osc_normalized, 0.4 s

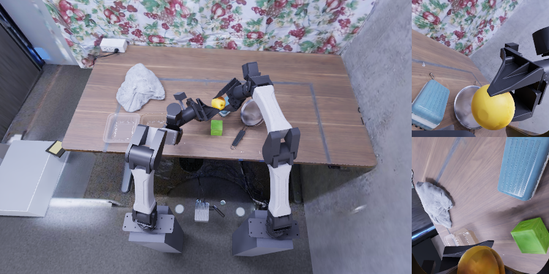R 478 -13 177, 30 59 -74, -48 -58 -66, 56. L 462 6 143, 60 -80 3, -57 -40 71, 73. Camera -140 24 981, 49 1 -87, 4 -100 1

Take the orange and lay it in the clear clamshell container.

[0.004, -0.008, 0.000, 0.000, 0.000, 0.000, -0.32, 0.041, -0.057, 0.007, 0.000, 0.004, -0.006, -0.98]
